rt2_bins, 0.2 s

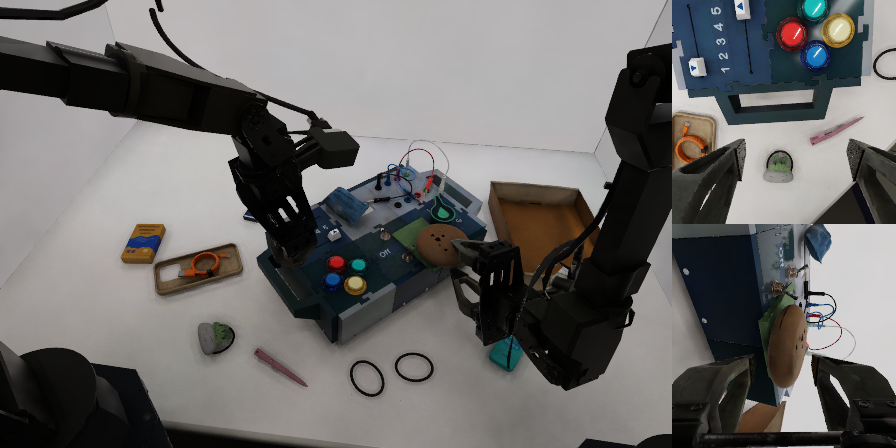R 313 -135 106, 84 44 -32, 27 16 95, 48. L 243 107 190, 13 -9 -99, -81 -59 -5, 70. Camera -95 -9 586, 68 10 -72, 14 -99 0

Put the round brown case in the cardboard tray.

0 127 128 128 128 128 128 82 128 128 128 128 128 128 2
